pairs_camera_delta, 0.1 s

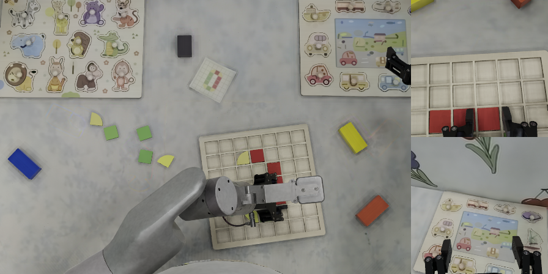R 352 -145 860, -20 -69 69, 97 -23 5, 71. L 142 117 992, 56 8 82, 13 97 -18, 33. Camera 1019, 0 -19 -98

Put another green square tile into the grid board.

L: position x=+0 y=+0 z=+0 grip=+1
